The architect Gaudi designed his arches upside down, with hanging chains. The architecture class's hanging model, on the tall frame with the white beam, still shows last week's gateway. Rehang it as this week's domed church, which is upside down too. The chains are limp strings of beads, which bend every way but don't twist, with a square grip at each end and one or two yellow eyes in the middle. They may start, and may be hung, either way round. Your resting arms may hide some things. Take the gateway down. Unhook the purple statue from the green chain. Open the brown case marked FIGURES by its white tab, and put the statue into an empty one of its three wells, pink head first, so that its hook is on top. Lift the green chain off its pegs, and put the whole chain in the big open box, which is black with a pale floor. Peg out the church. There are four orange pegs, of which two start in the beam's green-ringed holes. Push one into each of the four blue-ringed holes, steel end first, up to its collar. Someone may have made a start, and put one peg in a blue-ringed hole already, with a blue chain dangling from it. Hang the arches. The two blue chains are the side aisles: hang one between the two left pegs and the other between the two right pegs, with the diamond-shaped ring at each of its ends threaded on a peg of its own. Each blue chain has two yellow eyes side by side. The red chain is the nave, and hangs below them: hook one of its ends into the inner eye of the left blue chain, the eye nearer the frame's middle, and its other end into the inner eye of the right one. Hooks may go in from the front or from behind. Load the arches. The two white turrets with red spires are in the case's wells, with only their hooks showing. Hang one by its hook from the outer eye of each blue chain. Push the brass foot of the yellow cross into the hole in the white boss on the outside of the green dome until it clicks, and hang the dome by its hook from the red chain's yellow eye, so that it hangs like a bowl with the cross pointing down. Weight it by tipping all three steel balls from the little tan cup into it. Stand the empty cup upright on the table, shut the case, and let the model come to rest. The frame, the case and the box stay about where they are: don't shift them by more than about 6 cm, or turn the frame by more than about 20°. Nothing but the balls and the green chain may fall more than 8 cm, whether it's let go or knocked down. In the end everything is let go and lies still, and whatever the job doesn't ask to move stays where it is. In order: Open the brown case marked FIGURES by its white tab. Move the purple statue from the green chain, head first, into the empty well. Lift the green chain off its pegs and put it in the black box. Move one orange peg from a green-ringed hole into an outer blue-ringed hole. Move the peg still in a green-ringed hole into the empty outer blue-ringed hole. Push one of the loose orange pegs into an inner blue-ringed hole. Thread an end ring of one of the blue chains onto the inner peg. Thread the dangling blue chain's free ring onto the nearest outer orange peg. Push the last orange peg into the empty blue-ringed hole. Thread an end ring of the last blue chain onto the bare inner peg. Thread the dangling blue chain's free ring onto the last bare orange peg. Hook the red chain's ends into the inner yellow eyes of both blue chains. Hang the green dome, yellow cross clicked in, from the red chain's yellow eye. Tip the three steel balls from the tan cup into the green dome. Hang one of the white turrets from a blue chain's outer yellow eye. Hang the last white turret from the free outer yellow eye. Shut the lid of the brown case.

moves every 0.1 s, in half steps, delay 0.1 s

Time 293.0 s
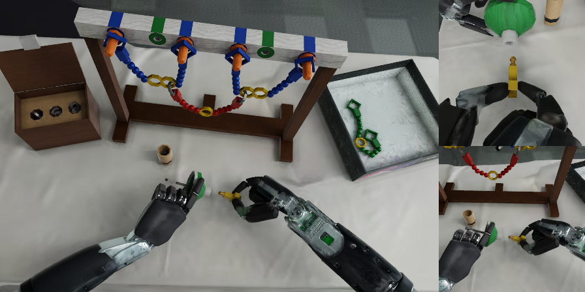C566 R521678301420560507516510598009e597651237 L499672305554518582535406497068e418660240

R490498494538512494495
R490498494531510495495
R491498495525508496495
R495498497517506498495
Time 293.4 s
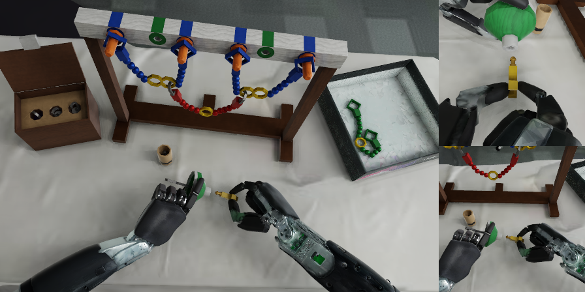C566 R519677300426559532525480595009e596654233 L499672305554518582535406497068e418660240

R497500498509504501496
hold
hold
hold
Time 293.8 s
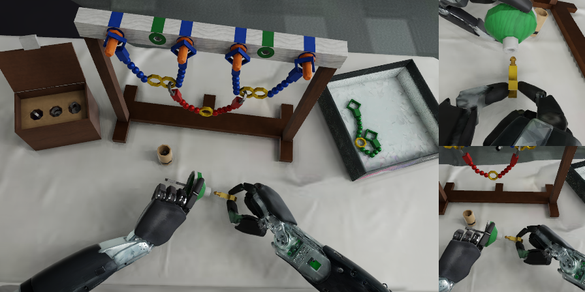C566 R518678300426557536526476593009e596655232 L499672305554518582535406497068e418660240

hold
R494500499
R489500498500498500496
R490498501
R491498504
R489498503
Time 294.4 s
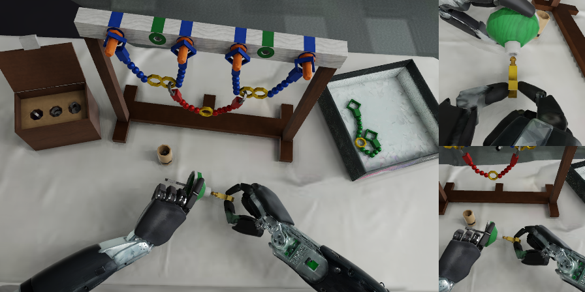C566 R517677300426557535526476594009e595656232 L499672305554518582535406497068e418660240

R490496501
R492496502
R492496502
R495498501
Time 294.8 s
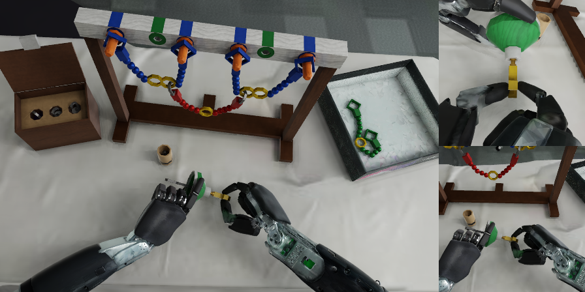C566 R515677300426557535526476594009e594656233 L499672305554517582535406497068e418660240

R496498502
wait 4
R497498501
R495496501
R492496502
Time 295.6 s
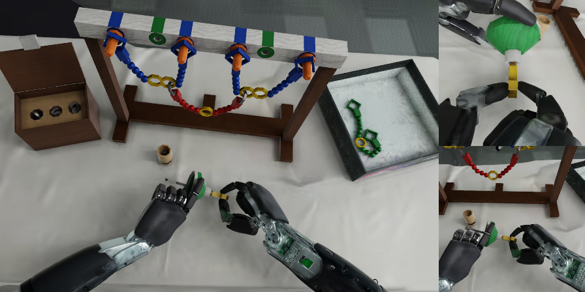C566 R514677300426557535526476594009e593657234 L499672305554517582535406497068e418660240

R492496502
R492496502
R493496500
R496496500
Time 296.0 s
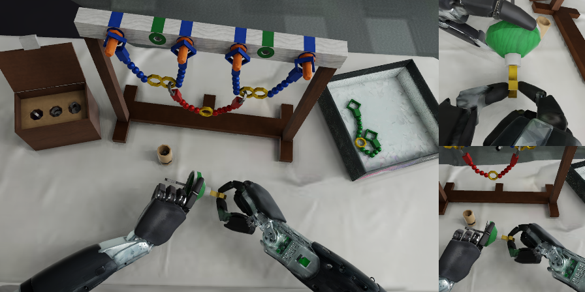C566 R513676301426558535526476594009e592657235 L498672305554518582535406497068e418660240

R496496500
R496496500
R496496500
R496496500
R496496500
R497496498
R497496498
R494496499
R490494497
R492494498
R492494498
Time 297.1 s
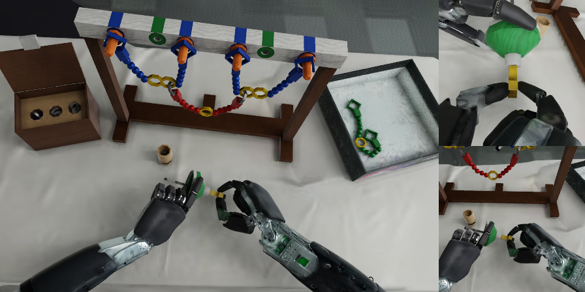C566 R512676301427558535526476594009e592657235 L498672305554518582535406497068e418660240

R493494496
R493494496
R493494496
R493494496
R493494496
R492494498
R492494498501498503514
R493494496
R493494496501498503496 L504500498
R498500499502498501493
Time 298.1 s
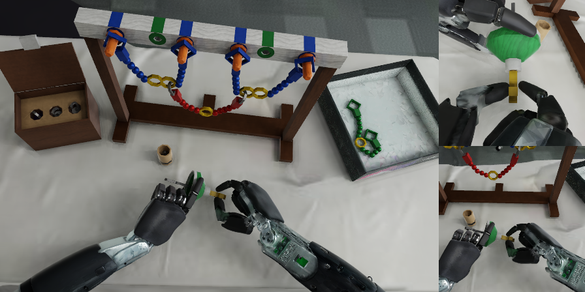C566 R511676301426557535526476594012e591658235 L498672305554518582535406497068e418660240

hold
hold
hold
hold
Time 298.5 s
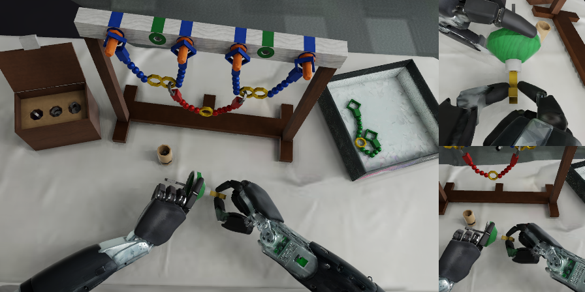C566 R511676301425557535525475594010e592657235 L499672305554518582535406497068e418660240

hold
hold
R500500500
hold
hold
R501500498498500499505
R503500499498500499505
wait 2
R500502500500502500512
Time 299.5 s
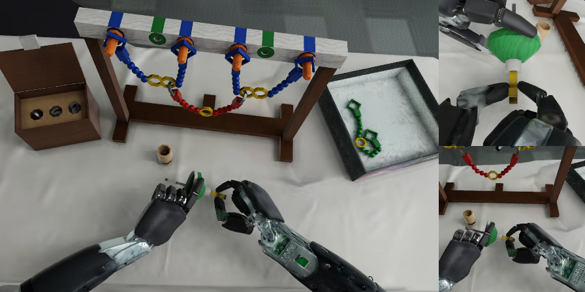C566 R512676301426557535525475594010e592657235 L499672305554518582535406497068e418660240

R500502500500502500512
R502502501500500500517
R502502501500500500514
R502502501500502500508
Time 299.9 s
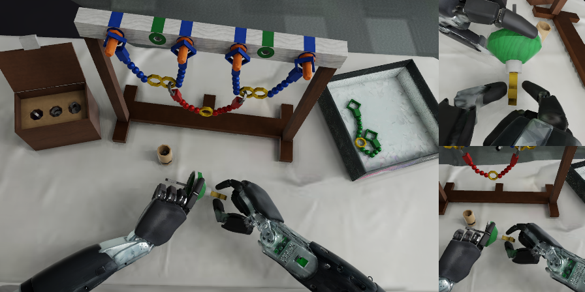C566 R511676301425557535525475594022e592657235 L499672305555517582535406497068e419660240

hold
hold
hold
R511494497500500500505
R521488491500500500505
